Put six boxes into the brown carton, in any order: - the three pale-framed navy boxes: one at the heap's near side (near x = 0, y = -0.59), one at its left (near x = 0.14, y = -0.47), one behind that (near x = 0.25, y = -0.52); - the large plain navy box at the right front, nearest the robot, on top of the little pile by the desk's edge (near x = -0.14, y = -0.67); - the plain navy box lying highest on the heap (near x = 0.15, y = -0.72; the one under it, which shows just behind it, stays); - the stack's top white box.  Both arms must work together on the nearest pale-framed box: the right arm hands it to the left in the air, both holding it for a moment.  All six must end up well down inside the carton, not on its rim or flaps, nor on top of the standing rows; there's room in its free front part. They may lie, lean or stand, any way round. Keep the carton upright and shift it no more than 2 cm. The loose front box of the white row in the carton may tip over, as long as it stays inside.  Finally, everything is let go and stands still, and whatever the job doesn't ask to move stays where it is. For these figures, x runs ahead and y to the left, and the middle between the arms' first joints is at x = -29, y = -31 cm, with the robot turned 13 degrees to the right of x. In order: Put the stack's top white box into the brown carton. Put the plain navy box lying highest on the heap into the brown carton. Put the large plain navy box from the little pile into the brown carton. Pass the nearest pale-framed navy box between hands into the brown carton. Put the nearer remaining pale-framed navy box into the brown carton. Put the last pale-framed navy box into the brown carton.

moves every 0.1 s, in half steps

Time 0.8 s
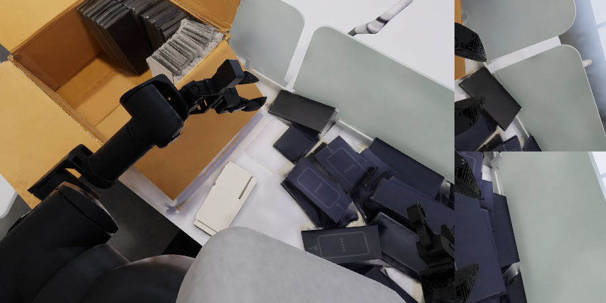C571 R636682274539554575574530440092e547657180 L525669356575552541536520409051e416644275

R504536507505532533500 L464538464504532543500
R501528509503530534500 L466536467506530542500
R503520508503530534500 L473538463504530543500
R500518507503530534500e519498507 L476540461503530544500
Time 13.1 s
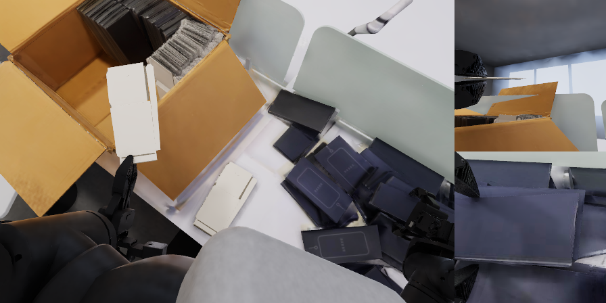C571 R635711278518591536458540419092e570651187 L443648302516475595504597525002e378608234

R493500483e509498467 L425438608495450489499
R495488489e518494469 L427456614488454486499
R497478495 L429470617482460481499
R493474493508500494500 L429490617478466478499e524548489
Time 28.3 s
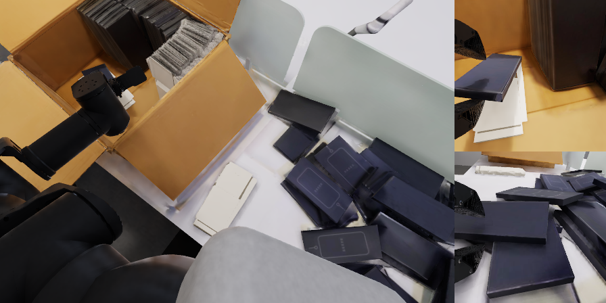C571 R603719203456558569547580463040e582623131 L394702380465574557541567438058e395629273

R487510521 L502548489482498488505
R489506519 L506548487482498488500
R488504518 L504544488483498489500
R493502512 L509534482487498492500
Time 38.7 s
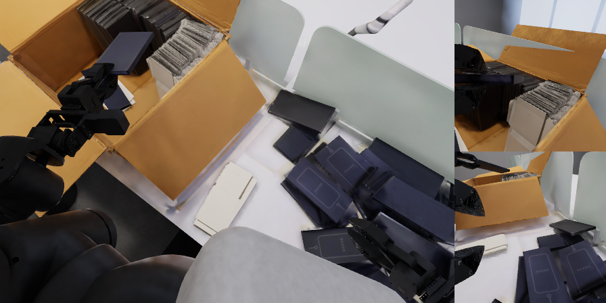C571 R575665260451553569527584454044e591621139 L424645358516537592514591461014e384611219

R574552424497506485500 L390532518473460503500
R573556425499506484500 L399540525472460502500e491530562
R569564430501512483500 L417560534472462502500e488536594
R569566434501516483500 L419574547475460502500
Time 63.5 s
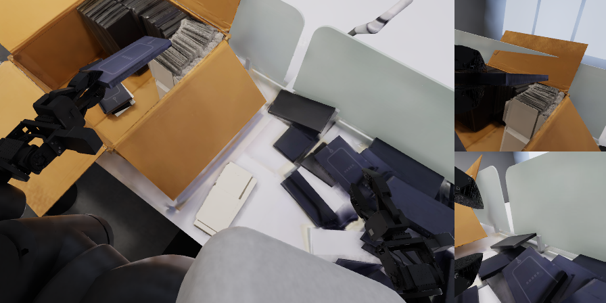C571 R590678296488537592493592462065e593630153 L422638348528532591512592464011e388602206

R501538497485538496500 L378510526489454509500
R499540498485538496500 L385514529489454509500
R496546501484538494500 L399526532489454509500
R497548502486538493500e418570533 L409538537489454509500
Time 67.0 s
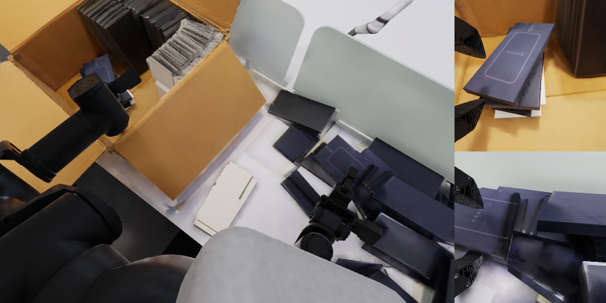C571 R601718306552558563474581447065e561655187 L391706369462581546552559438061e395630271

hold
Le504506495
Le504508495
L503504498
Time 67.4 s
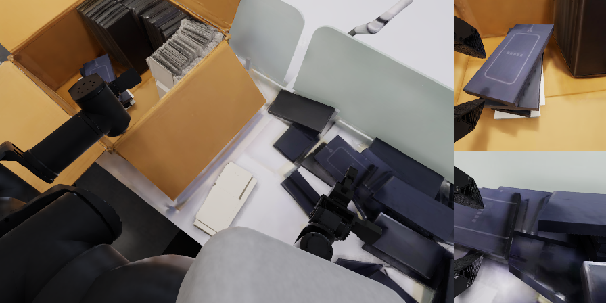C571 R601718306552558563474581447065e560655187 L391705369462581546552559438061e395630271

hold
hold
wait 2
R505500497505512504500
R509500492509526511500
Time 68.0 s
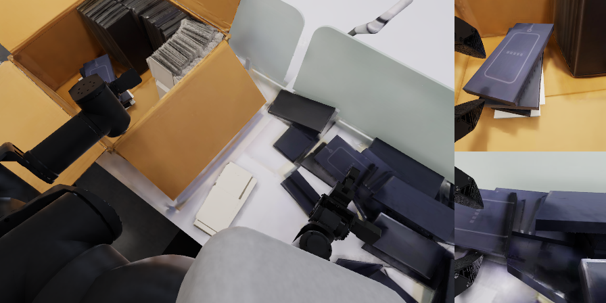C571 R602718306555557561469582451065e559655188 L392706369462581546552559438061e395631271

R506504491511530512500
R506504491509528511500
R507506496504516507500e499498520
R506504501e521494513
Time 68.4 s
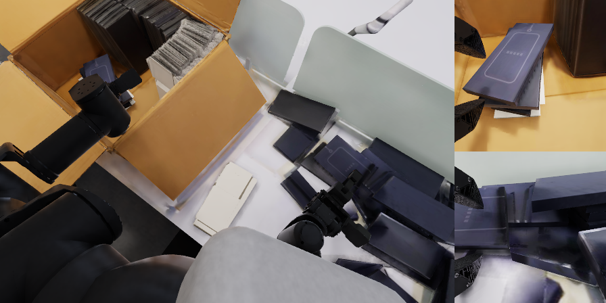C571 R603719304560558555456581462065e553655193 L392706369462581546552559438061e395631271

R509496506
R505498504
hold
hold
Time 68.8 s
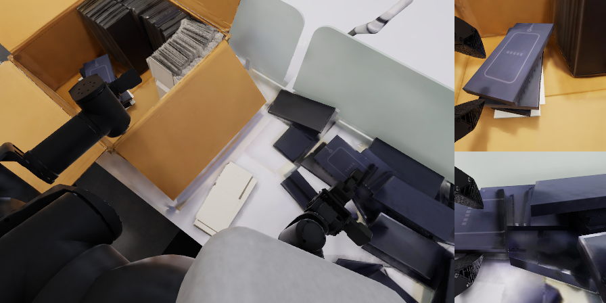C571 R604718305560558555457582462065e555655193 L392706369462581546552559438061e395630271

hold
hold
R491486489513500487460 L503480498
R478474478526500471460 L505462497
R476478478531500467460 L514418493506508501500
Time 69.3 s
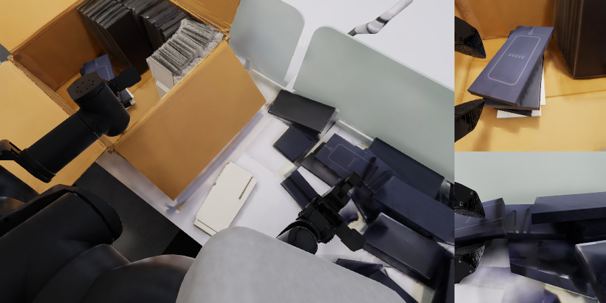C571 R603713304567539563471592474033e551656190 L392700368463581546551559438061e393628270

R488474489533500466468 L521388484508514502500
R506476494525502473479e490500507 L532384479519528504500
R505484497517502482488e506498513 L539394476528538506500
R505462504508500487489 L537428461521534503500
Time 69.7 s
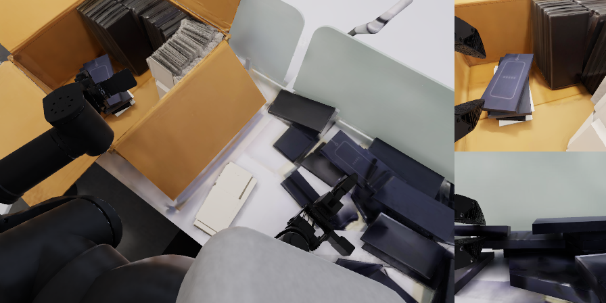C571 R603707303573515567488599490016e548657190 L400679364472572564537569438061e384620258

R502446503504500492490 L530442466518530502500
R499440503504500495491 L521462477513520501500
R497452499500500500491 L511478483508510502500
R497474499e521498491 L506488494504506502500
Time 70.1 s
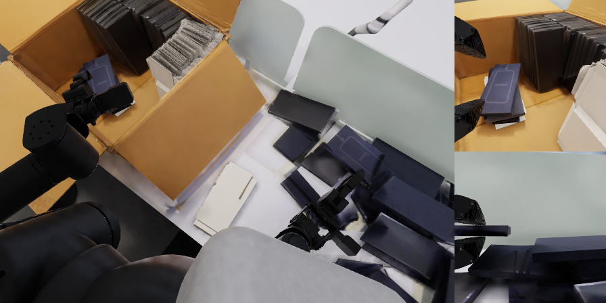C571 R603697304573513567490599491016e550657188 L404672360480566573528575440061e381617245

R498490501e515498497 L502496496
R499496503 Le504508495
R499496503 Le506510494
R500498500
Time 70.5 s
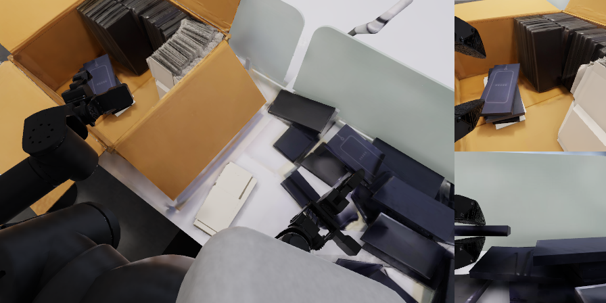C571 R603696304573513567490599491016e552656187 L404672359481566573527575439061e381617244

hold
hold
hold
R491492501503492501490 L512490489504506499489
R481486503503486501490 L527480479507514500489
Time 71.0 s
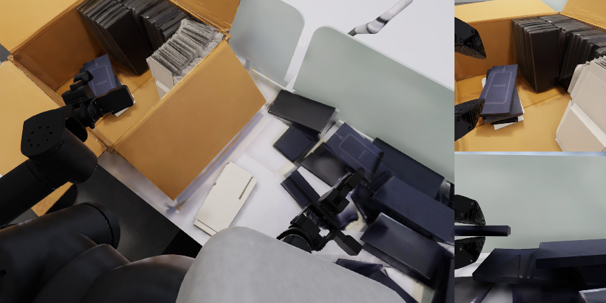C571 R602695304571512570490599492016e554656185 L406670358483564575525576440057e381616239

R462478504503472501490 L558460454512528499491
R442464510503458501490 L582442436519540499500
R433456508504452499490 L591440420523544499500
R426450511506450501490 L590444416524544496500
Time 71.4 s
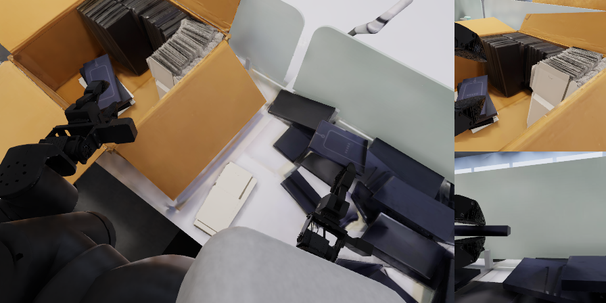C571 R589688307546510588492599493016e565653173 L424659346508551585509585448051e382605219

R415446513506452501490 L593454412523544494500
R411440514504452499490 L593462412522542493500
R398436520504450499490 L593478409519542492500
R399432522506452498490 L595486408519544492500
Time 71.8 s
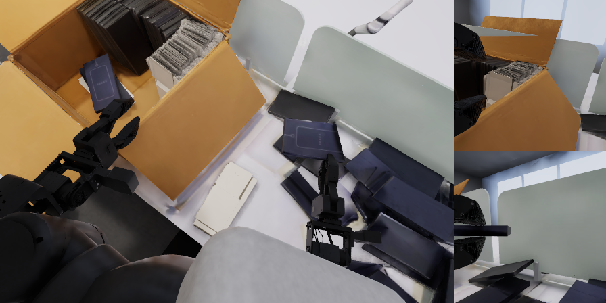C571 R569676311512507599494600493016e578647167 L446650329540534585500593464051e386589205

R392430526506454498490e531482503 L590500411517546493500e483440521
R392432526503456498490e522488514 L590508418514548493500e471462543
R398430527505458497490 L596514428514550496500
R402428529505456497490 L597512440517548496500
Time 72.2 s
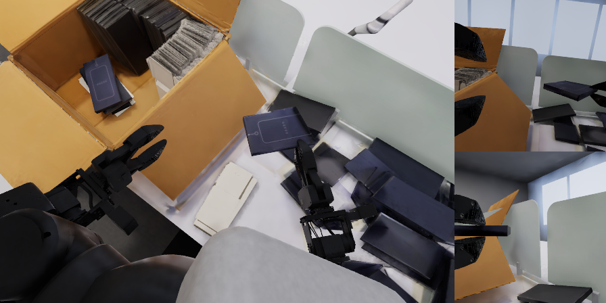C571 R545663316478505597497600494016e584644170 L466650313569521570493597478051e381585213

R414440526505462497490 L605508459520548494500
R431446522506468498490e512496543 L610506474522548493500
R452468515503478501490 L614502498521542491500
R477476513503490501490 L617500516519534489500
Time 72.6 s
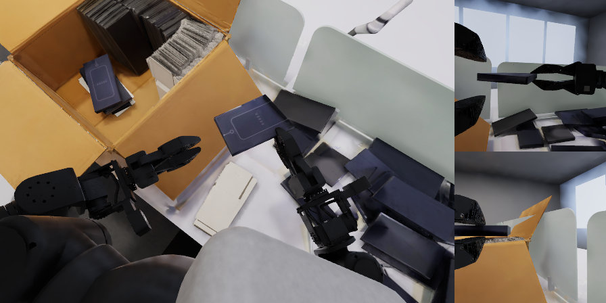C571 R532654319459503591499600497016e587642178 L488651309588509547493600494051e377599230

R493490507 L603500528512520492500
R495494503 L587500533503506498500
L562498524
L542494513
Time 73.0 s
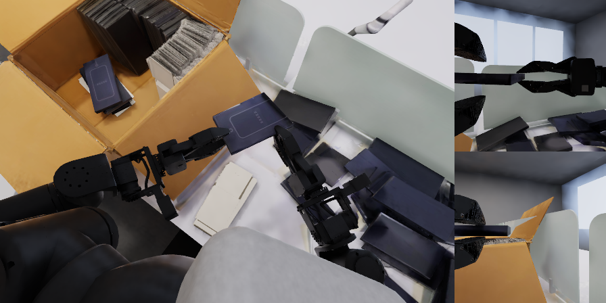C571 R531653319458502591499600497016e587642179 L503652314590506542494600498051e379612243

L521496506
L507498503
hold
hold
hold
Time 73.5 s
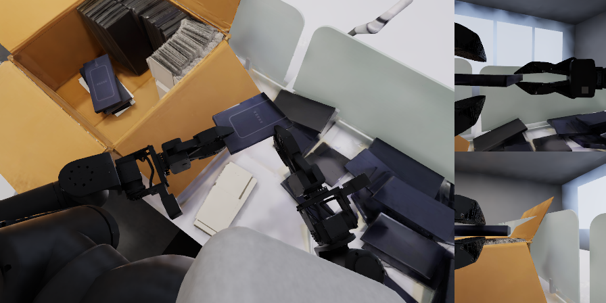C571 R531653320458502591499600497016e587642179 L505652315591505542495600498051e380614244

L501500502500500500460
L500500500500500500460
L500500500500500500468
L500500500500500500486
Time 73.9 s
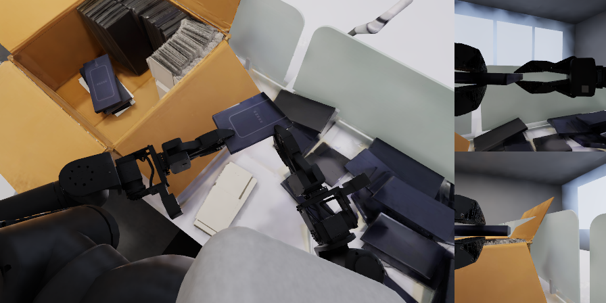C571 R531653320458502591499600497016e587642179 L505652315590506542495600498015e380614244

L500498500500500500494
L500498500501500497495
L500498500501500497495
L500498500500500500504
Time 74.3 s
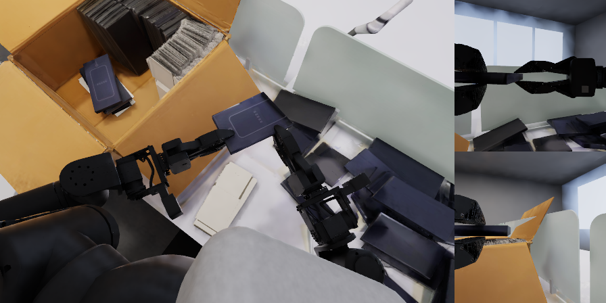C571 R531653320458502591499600497016e587642179 L505652315591505542495600498014e380614244

hold
hold
hold
hold
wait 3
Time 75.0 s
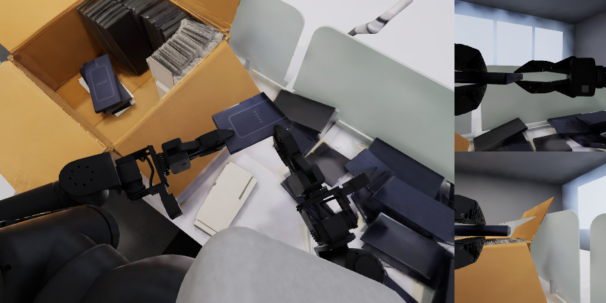C571 R531653320458502591499600497016e587642179 L505652315591506542495600498014e380614244

R500500500500500500534
R500500500500500500534
R500500500500500500528
R500500500500500500511
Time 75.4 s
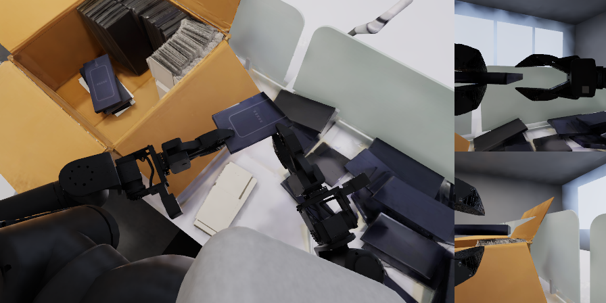C571 R531653320458502591499600497047e587642179 L505652315590505542495600498014e380614244

hold
hold
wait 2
R507500486 L492500517
R514500471 L483500533
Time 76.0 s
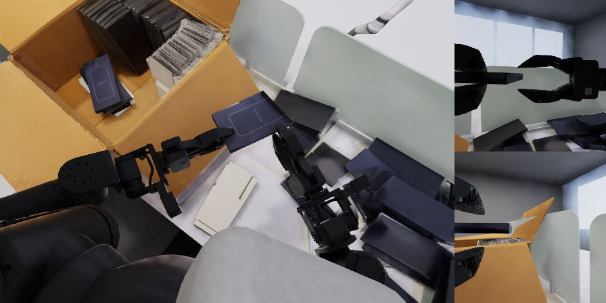C571 R532653318458502591499600497048e588641176 L504651317591505542496600497014e379613244

R529500440 L447498557498484501500
R540500416 L416494573493470500500
R540504416 L393492574488458501500
R533502427 L388488570489454502500
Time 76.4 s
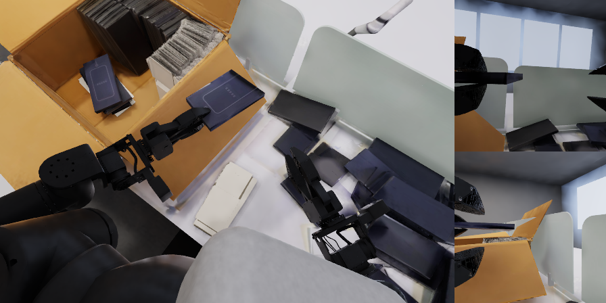C571 R539653303458502591499600497048e593635164 L487650331579508561497600491014e379610237

R520498451 L384484563490454499500
R513500469 L381482560490454499500
R504496485 L378482555488454501500
R501498494 L379478549490454499500
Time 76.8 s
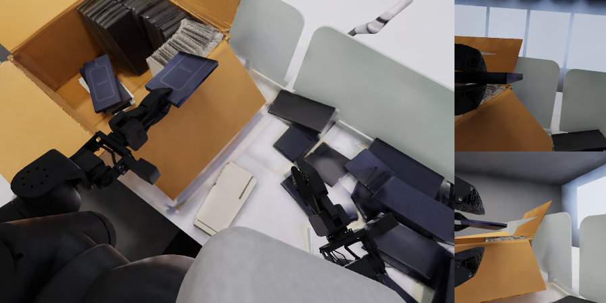C571 R542653297458503591499600497048e595630158 L462647343554514583502598482014e381608223

L377482546489456502500
L376486542488458501500
L374490541487458502500
L374496541487458502500
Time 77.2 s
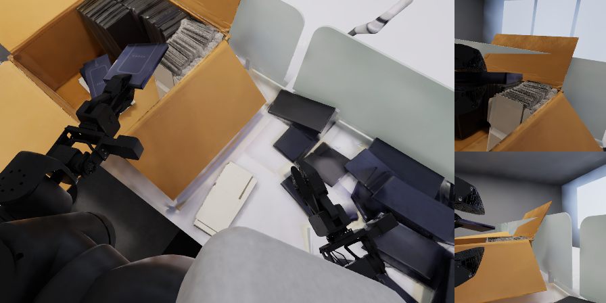C571 R542653297458502591499600497048e595630158 L436646352526524593507596473014e385609216

L379502542487460502500
L380514544484460501500
L386526549483460499500
L390536554482460498500
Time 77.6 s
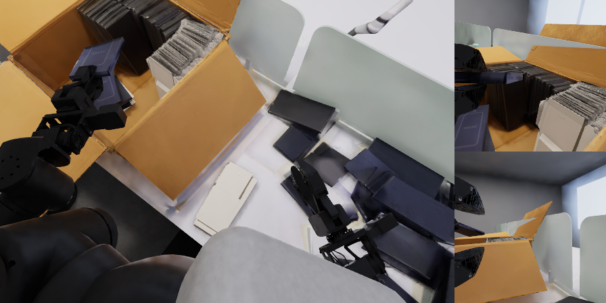C571 R541653297458502591499600497048e595630158 L411651361497537593517592464014e385615222

L401548561483462497500
L407558567483462497500
L428576572485464496500
L441582578485464496500
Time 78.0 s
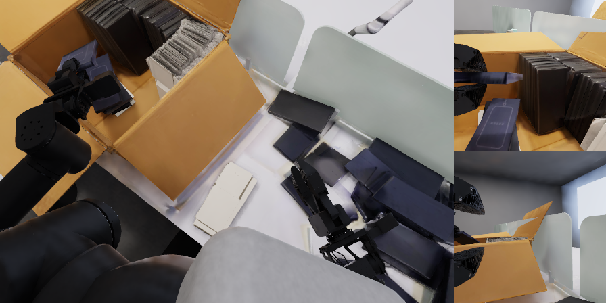C571 R541653297458502591499600497048e595630158 L392665374473548584530586460014e387625243

L465592581488466496500
L479594584491470497500
L493592562492480498500
L496582541494486499500
